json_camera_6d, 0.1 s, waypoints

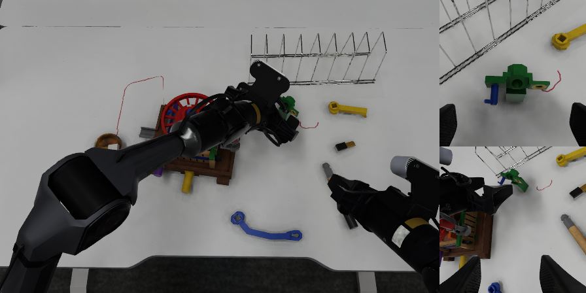R 209 65 675, -30 -38 87, 83 34 44, 49. L 111 -78 869, 47 -16 87, 75 59 -29, 93. Camera 853, -1 -42 -91
{"right": {"position": [0.209, 0.065, 0.675], "rotation": [0.468, -0.857, -0.216, 0.832, 0.345, 0.435], "gripper": 0.049}, "left": {"position": [0.111, -0.078, 0.869], "rotation": [0.465, -0.790, -0.400, 0.751, 0.591, -0.295], "gripper": 0.093}}

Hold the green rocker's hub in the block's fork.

{"right": {"position": [0.208, 0.066, 0.675], "rotation": [0.468, -0.857, -0.214, 0.832, 0.346, 0.434], "gripper": 0.050}, "left": {"position": [0.117, -0.082, 0.864], "rotation": [0.472, -0.771, -0.427, 0.739, 0.610, -0.284], "gripper": 0.094}}
